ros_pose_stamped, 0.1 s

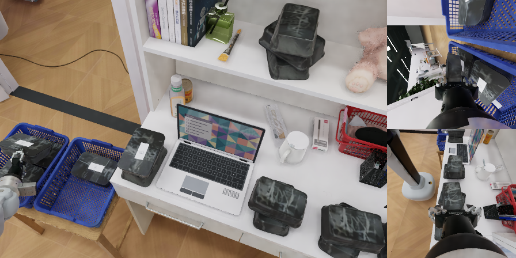R 489 -502 143, 2 45 -89, 100 -3 1, 102. L 492 765 -54, 80 45 -41, -47 3 -88, 46. Camera 87 -55 1003, 55 16 -82, 27 -96 0
right_pose: {position: {x: 0.4889, y: -0.5017, z: 0.1434}, orientation: {x: -0.696, y: -0.679, z: -0.171, w: 0.158}}
right_gripper: {position: 0.1015}
left_pose: {position: {x: 0.4919, y: 0.7647, z: -0.0544}, orientation: {x: -0.663, y: 0.515, z: -0.211, w: 0.501}}
left_gripper: {position: 0.0463}

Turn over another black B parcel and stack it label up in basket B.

right_pose: {position: {x: 0.4866, y: -0.5091, z: 0.1412}, orientation: {x: -0.697, y: -0.679, z: -0.165, w: 0.159}}
right_gripper: {position: 0.1018}
left_pose: {position: {x: 0.4921, y: 0.7677, z: -0.0603}, orientation: {x: -0.664, y: 0.513, z: -0.213, w: 0.501}}
left_gripper: {position: 0.0012}
